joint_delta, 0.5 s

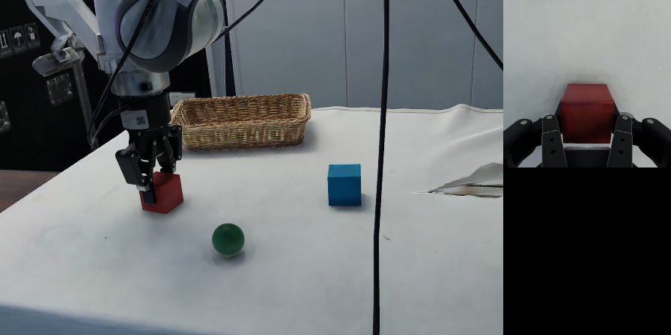R joints 12 41 -8 -100 8 141 9, 657 51 27, -1 0 -100, -18 -98 0, 51. Camera 244 770 388, 31 -87 -38, -95 -29 -9

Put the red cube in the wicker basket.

R502482497499497482502460
